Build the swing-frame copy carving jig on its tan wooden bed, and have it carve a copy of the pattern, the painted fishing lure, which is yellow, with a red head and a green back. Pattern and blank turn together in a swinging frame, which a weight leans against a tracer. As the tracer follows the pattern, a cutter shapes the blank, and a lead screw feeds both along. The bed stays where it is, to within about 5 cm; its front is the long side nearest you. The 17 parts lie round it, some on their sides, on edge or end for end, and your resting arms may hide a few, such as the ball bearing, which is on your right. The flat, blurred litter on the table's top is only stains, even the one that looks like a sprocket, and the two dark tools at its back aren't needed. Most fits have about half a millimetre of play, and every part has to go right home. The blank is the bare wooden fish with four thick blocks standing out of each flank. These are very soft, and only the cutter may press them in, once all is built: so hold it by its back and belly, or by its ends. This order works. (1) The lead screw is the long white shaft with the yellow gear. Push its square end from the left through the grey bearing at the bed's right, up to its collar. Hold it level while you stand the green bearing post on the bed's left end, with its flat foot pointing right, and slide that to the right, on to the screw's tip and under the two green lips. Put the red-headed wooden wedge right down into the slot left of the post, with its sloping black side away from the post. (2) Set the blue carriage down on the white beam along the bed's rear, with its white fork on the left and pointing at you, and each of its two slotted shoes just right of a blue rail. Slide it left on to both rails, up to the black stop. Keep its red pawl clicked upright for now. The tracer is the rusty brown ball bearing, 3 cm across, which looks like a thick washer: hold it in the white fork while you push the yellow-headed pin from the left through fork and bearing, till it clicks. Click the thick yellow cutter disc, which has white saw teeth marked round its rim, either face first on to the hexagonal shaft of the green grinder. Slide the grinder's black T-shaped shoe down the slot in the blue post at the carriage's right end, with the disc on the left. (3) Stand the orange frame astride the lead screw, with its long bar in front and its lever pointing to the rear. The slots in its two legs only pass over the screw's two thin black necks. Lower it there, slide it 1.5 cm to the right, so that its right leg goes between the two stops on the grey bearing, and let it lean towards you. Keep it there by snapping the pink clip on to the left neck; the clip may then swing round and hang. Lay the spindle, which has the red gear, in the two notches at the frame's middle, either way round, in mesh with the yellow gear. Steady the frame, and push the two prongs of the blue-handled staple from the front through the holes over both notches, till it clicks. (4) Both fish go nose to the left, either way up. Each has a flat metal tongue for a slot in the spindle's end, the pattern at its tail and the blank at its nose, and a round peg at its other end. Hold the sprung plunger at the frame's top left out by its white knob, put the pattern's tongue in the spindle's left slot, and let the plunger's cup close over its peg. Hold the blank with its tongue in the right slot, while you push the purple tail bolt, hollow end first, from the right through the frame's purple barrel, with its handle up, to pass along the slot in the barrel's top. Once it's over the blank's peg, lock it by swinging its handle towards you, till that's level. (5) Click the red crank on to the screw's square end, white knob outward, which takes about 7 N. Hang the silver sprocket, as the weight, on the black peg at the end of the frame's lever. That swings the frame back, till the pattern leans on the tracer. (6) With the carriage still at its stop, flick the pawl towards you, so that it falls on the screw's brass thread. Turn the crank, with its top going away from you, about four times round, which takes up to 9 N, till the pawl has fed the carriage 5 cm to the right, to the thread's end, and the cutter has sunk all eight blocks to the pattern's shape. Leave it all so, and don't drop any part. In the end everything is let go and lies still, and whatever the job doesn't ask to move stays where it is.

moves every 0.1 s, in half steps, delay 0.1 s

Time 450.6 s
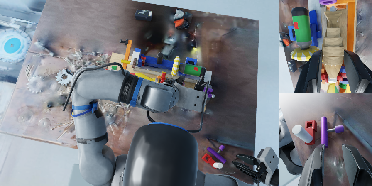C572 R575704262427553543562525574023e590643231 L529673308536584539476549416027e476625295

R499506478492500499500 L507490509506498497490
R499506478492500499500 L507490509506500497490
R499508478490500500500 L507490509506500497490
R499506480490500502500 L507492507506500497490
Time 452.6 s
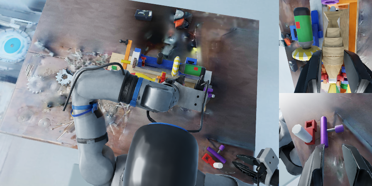C572 R575704262427553543563525574023e590643231 L529673308537584541477550417027e476625295

R499506480490500502500 L507492505
R499506480490500502500 L507492505
R499506480490500502500 L507494505
R499506480492500501500 L507494505
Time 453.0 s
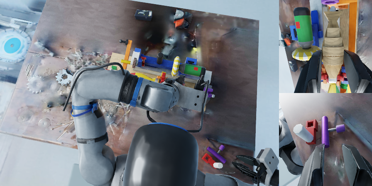C572 R575704262427553543562526574023e590643231 L529673308537584540477550417027e476625295

R499506482492500499500 L507492505
R501506482492500499500 L507492505
R497510482494500503500 L509498509506500499490
R493516481497500505500 L512504512508500499490
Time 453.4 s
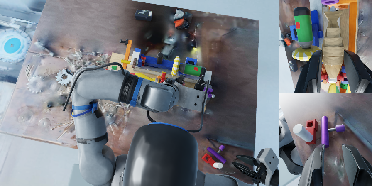C572 R575705262427553543562526574023e590644231 L529673308537584541477550417027e476625295

R493514481 L512502512508500499490
R495514481 L510504513508500497490
R495514481494498503500 L512504510508500497490
R493516481497498505500 L512506510508500499490
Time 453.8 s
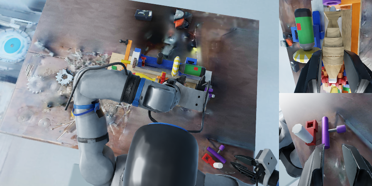C572 R574706262426551544562525574023e591646230 L530674310537583543477553418027e477626295

R495514479494498503500 L509504507506500499490
R495512481494498501500 L505500505
R495514481494498503500 L505498505
R493514481496498503500 L505496505
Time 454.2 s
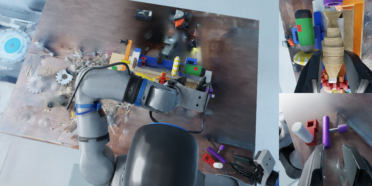C572 R573707262425549545561525575023e591648230 L531675310537582545477554419027e478626295

R495512481 L505496505e501490496
R497508480494498501500 L505496505e501490496
R499508482492498501500 L505496505
R499506482492498501500 L505498503
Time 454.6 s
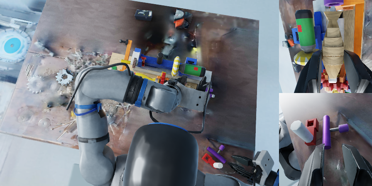C572 R573708262424547545560525576023e591649229 L531675310537582545477554419027e478625295

R497506482492500501500 L505496503
R497508480492500501500 L505494503
R497508482492500501500 L505494503
R497508480492500501500 L505494505
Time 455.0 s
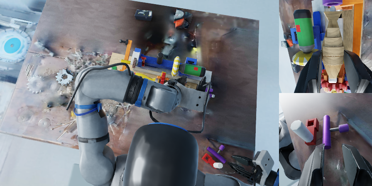C572 R573708262424547544560525576023e591650229 L531676310537582544477554419027e478625295

R499506480492500501500 L505494505
R499506480492500501500 L505494505
R499506480492500501500 L505494505
R499506482492500501500 L505494505
R499506482492500501500 L505494505
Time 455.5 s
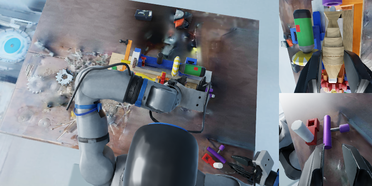C572 R572708262424547544559525576023e591650229 L531676310537582544477554419027e478625295

R500506486494500501500 L505494505
R500506486494502499500 L505494505
R500506488 L503494504
R498504488 L502496502
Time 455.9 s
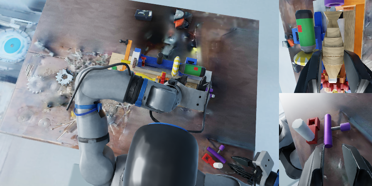C572 R573708261424548544560525576023e590650229 L531675310537581545478555419027e478625295

R496504486494498501500
R498504484494498501500
R498504484494498501500
R498504484494498501500
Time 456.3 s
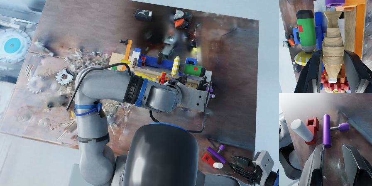C572 R573708261424548545560525576023e590650229 L531675311537581545478555419027e478625295

R498506484494498501500
R498506484494500501500
R498506486
R498504486
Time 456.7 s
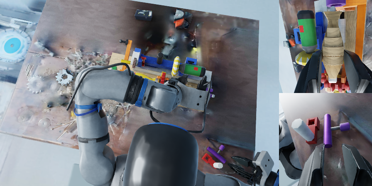C572 R573708261424547544560525576023e590650229 L531675311537581545478555420027e478625295

R498504486
R496504486494500501500 L500504500500500502490
R496504484494498501500 L500510502501498506490
R496506484494498501500 L499514504501498508490
R495506483492498501500 L497512507501496508490
R493506483492498501500 L495510505501496508490
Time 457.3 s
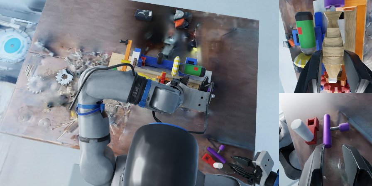C572 R573708261424547545560525576023e590650229 L532676311535582546476555420027e480625295

R493506481492498503500 L497512505501496508490
R493506481492500503500 L497514505501496508490
R495506483492500501500 L497512505501498508490
R493506483492500501500 L498510502498498502490
